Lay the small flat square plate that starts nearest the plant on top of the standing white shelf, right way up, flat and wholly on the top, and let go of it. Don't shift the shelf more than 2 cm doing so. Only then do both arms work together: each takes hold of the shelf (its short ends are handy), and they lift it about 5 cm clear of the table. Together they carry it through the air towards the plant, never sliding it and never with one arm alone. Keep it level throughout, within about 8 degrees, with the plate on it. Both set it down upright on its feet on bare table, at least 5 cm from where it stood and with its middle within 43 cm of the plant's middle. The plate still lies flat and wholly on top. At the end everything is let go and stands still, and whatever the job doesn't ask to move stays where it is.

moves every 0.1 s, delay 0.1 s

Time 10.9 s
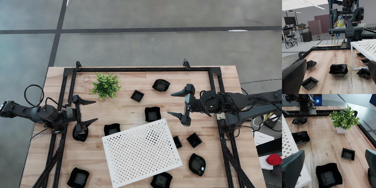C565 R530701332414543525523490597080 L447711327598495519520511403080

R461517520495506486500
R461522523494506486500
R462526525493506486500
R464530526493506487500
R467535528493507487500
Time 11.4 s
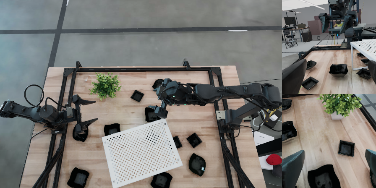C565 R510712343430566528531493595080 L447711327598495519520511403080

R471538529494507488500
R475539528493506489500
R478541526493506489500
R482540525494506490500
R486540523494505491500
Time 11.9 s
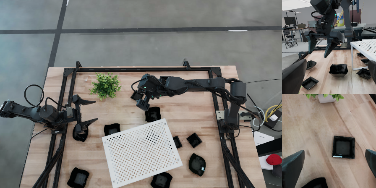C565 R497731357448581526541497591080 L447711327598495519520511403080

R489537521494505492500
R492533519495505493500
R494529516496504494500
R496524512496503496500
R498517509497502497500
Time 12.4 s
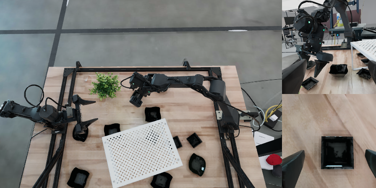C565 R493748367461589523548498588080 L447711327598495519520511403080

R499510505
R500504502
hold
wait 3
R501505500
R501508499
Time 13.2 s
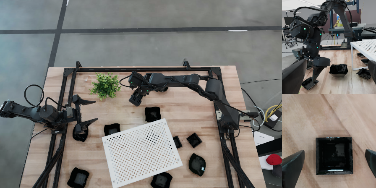C565 R493752369463590522550499587080 L447711327598495519520511403080

R502509500
R501505500
R501505500
R500506500
R501507500
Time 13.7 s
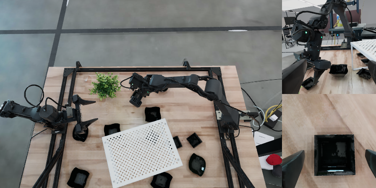C565 R493756369463590522550499587080 L447711327598495519520511403080

R500506500
R500505500
R500504501
R500504500
R500504501
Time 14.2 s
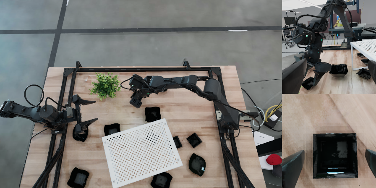C565 R493758369463590522550499587080 L447711327598495519520511403080

R499505500
R499504500
R499504500
R499502501
R500504500
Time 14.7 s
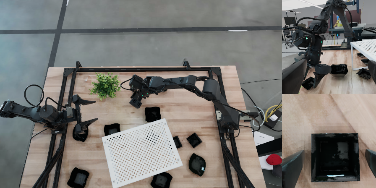C565 R493760369463590522550499587080 L447711327598495519520511403080

R500503501
R499504500
R499503500
hold
hold
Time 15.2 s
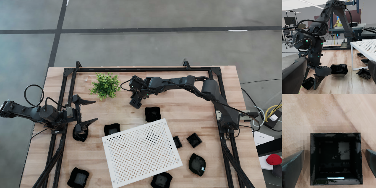C565 R493762369463590522550499587080 L447711327598495519520511403080

hold
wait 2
R500500500500500500470
R500500500500500500470
R500500500500500500481
R500500500500500500489
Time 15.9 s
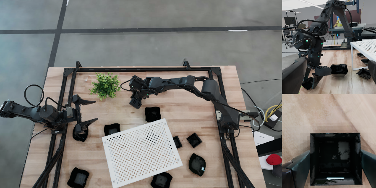C565 R493762369463590522550499587061 L447711327598495519520511403080

R500500500500500500489
R500500501500500500489
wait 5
R500488499
R501476500
R501460500
R501450500
R501445499
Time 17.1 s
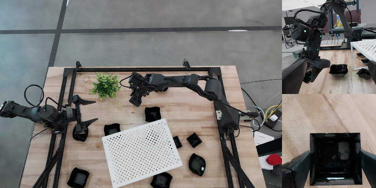C565 R493751369463590522549499587061 L447711327598495519520511403080

R501445499
R501446499
R501444499
R501450498
R501457498
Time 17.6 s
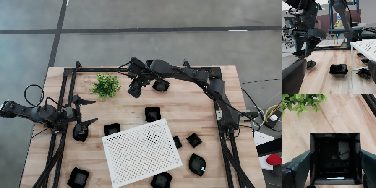C565 R493723369463590522549500587061 L447711327598495519520511403080

R501478499
R501493500
hold
hold
hold
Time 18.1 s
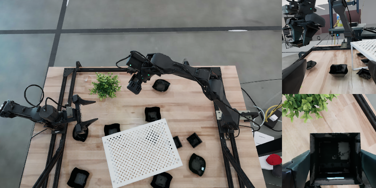C565 R493715369463590522549499587061 L447711327598495519520511403080

hold
R498501494
R492502474500498499490
R487503449499495499490
R486503426499493499490
R489505409499492499490
R495504399500492500490
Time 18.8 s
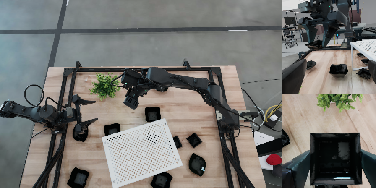C565 R488717346463591518542500591061 L447711327598495519520511403080

R504504394500492500490
R512504398500492500490
R518504407500492501490
R521504422500493501490
R520503442500495501490
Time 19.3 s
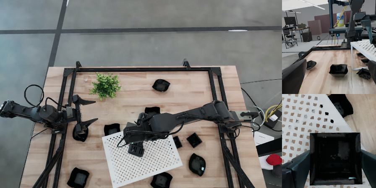C565 R492719295460591512528500596061 L447711327598495519520511403080

R513500465500497501490
R505500487
R501499498
hold
hold
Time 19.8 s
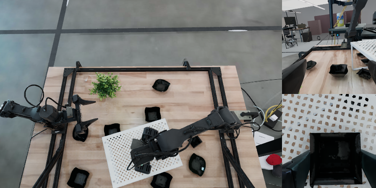C565 R496719283459590511525500597061 L447711327598495519520511403080

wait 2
R500502500
R499504501
R499505500
R500504500
R500502499
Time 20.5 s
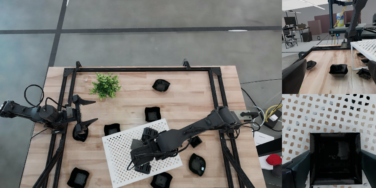C565 R496721283459590511525500597061 L447711327598495519520511403080

R500503500
R500504500
R500504500
R500503500
R500503500
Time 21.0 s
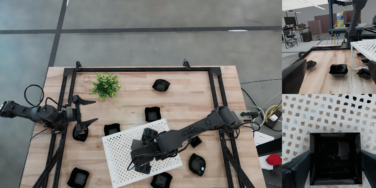C565 R496723283459590511525500597061 L447711327598495519520511403080

R500502500500500500519
R500501500500500500519
R500500500500500500514
hold
hold
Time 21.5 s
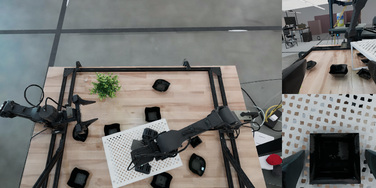C565 R496723283459590511525500597079 L447711327598495519520511403080

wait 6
R502495499 L500499497501500500486
R505489499 L501498494502500501486
R507486498 L501498493503500501491
R505489499 L501497494
R507491500498501501487 L500497495502500500500
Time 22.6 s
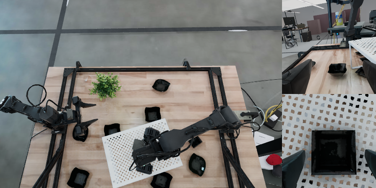C565 R498719282459590511525500597079 L447711324598496518519515403066

R509491503497501501487 L500496496
R511490503497502502492 L500496496501500500500
R511490502497502502500 L501496496501501500500
R511491503497502502500 L501497496
R511491503497502502500 L500496496502500500500
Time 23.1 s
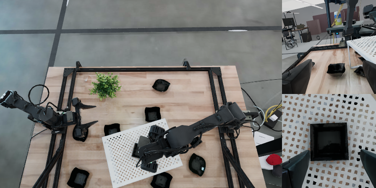C565 R503714283456590508527505596066 L447711322598497518518517403066

R507494502 L500496497
R507494502498502501500 L500497497
R510493503497502502500 L501497497501500500500
R512492503496502503500 L501497496
R512492504496503503500 L500496497501500500500
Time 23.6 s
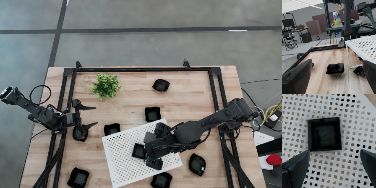C565 R508711285454588505530510595066 L448710320598497517517520404066

R512493504496503502500 L500496495502501500500
R512492504496502503500 L500496496
R509494502497501502500 L500497497
R508494503497502502500 L501497497501500499500
R510493503497503502500 L501497496502500500500
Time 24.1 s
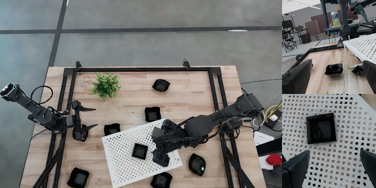C565 R513707286450586502533517593066 L448710318599497516516522404066

R512492504497503502500 L501497495502500500500
R512492504496503502500 L500497495502500500500
R511492504496502503500 L501497495502500500500
R507495503497501502500 L501498496
R508495503497502502500 L501496493503501501500
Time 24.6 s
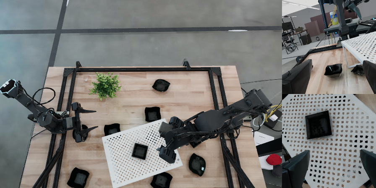C565 R519703288446584499536524590066 L448710315599497516516526405066

R510494503497503502500 L501497489505501502500
R511494503496502503500 L502496486506501501500
R509495503496502503500 L502497486506501501500
R509495503496502503500 L502497486507501501500
R509496503496503502500 L502497486507501502500
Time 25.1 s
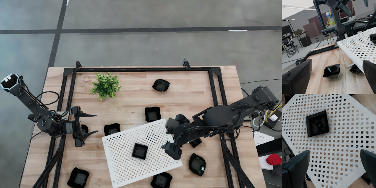C565 R523700290442582496538531587066 L449709310599499513513536408066

R510497504496504503500 L502498486507501502500
R510498504495504503500 L502499486507502502500
R510498504494504504500 L502500486507502502500
R510499504493504505500 L502500486508501502500
R510501504493504505500 L502500486508501502500
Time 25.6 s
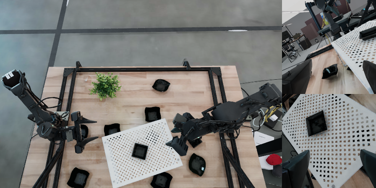C565 R529698292437578493541540582066 L450710303599502510508549413066

R509502504492505505500 L503500486508501502500
R509504504492506506500 L503501486508502502500
R508505504491506506500 L502501486508502502500
R507507504491506506500 L502502486509502503500
R506508503491506506500 L502503486509502503500
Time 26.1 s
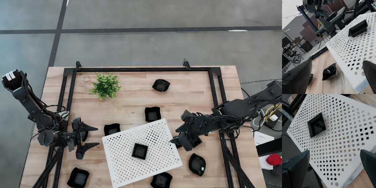C565 R533700294429569489544556571066 L451712296600506508503563422066

R505510502492505506500 L502503486509502502500
R504510503492505506500 L502503486509501502500
R503510503493505505500 L502503486510502503500
R503510503493505505500 L502503486510502503500
R502510502493505505500 L503504486509502503500
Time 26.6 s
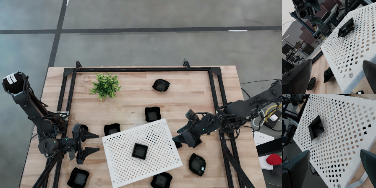C565 R536705295421560487543569558066 L452715289599510506497575434066

R502512502493505505500 L503504486509502502500
R502511503493505505500 L502503486509502502500
R502510503492505505500 L502503486510502503500
R502510502492505505500 L503503486510501503500
R502511502493505505500 L503504486509501503500
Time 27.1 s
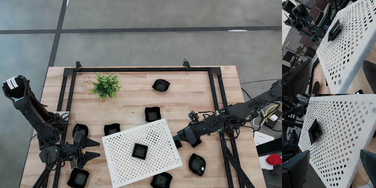C565 R537710296415551487541579545066 L453718282599514504490585449066

R502511502493505506500 L502504486509502503500
R502511502493505506500 L502504486510502503500
R503510502493504505500 L502503486509502502500
R502509503493504504500 L502503487508502502500
R501506502495503503500 L502501491505501502500
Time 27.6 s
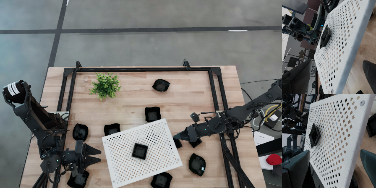C565 R538716297410542489537587532066 L454721276598518504484592464066

R501506501496503503500 L501501491505501502500
R502507501496503503500 L502501490506501501500
R502507502495503503500 L502502490506501501500
R501506502496503503500 L502501492505501501500
R501506502497503503500 L501501492505501502500
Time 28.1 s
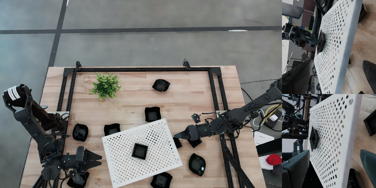C565 R539719298407536491533591523066 L454722272598521504481595474066

R501505501496503503500 L501501492505501502500
R501505501497502502500 L501500493504501501500
R501503501 L501499495
R500503501498501501500 L501500495502500500500
R500503501497502502500 L501500495502500500500
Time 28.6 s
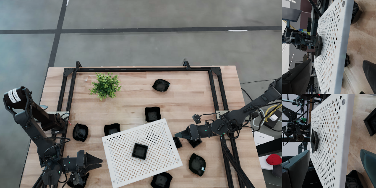C565 R539721299406532492530594518066 L454724269597523504478596482066

R501504500498501502500 L501500495503501501500
R501504501498501502500 L501499495503501501500
R501504501498501501500 L501500495503501501500
R501503501498502501500 L501500494
R500503500 L501499496501500500500
